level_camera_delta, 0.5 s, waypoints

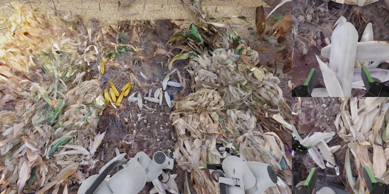R 417 961 180, -36 90 26, 93 36 4, 91. L 121 1184 227, 11 99 8, 56 0 -83, 90. Camera 1547, 0 79 61, 100 0 0

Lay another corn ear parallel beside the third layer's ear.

L297484493502498497501
